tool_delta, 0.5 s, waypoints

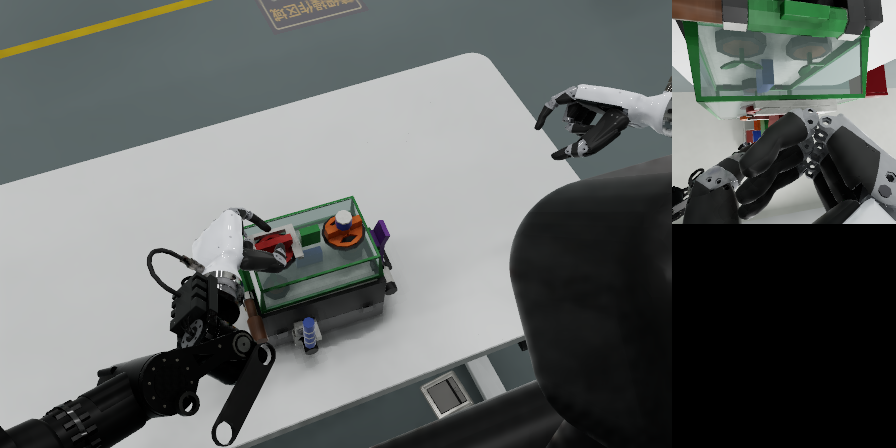R 302 725 633, -93 28 -23, -24 0 97, 49, tips -68 107 188, -74 177 204, -73 119 151, -92 124 140, -112 129 130. L -86 777 504, 73 41 55, -58 -7 81, 25, tips 49 113 185, 52 176 195, 53 126 143, 74 131 135, 94 134 126. Camera 968, 0 83 56, 100 0 0

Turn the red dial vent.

R500500500500500500505t500500500i500500500 L512498505500500499475t500506499i500492499
